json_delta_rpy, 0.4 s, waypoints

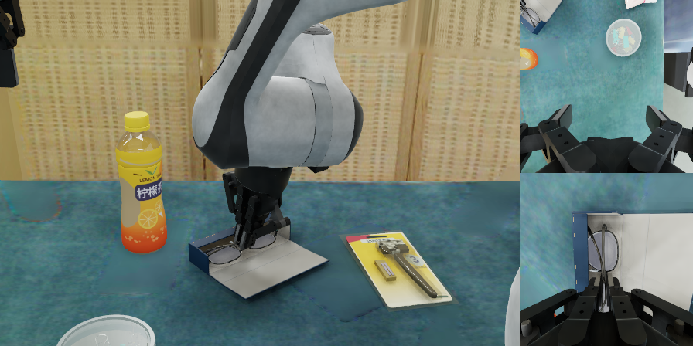R 590 43 35, 20 23 -95, -66 -69 -31, 6. L 335 252 312, 1 0 -100, -100 2 -1, 85. Camera -167 -60 459, 91 10 -39, 11 -99 0

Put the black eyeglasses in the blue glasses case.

{"right": {"position": {"x": 2.6, "y": 0.9, "z": -0.7}, "rotation": {"roll": -0.8, "pitch": -0.6, "yaw": -0.5}, "grip": 0.00}}
